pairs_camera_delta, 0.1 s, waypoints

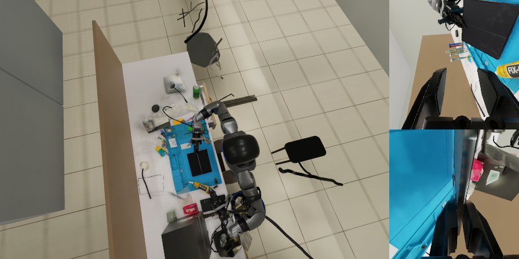R 9 149 1050, -2 99 16, 10 16 -98, 6. L 86 330 920, -46 -77 45, 7 48 88, 39. Camera 1121, 0 -31 -95

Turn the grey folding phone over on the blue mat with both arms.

R: position x=+1 y=+4 z=+6 rotation rx=+1.2 ry=+0.0 rz=+0.4 grip=+18 | L: position x=-2 y=+3 z=-4 rotation rx=-0.6 ry=-0.7 rz=-0.5 grip=+2
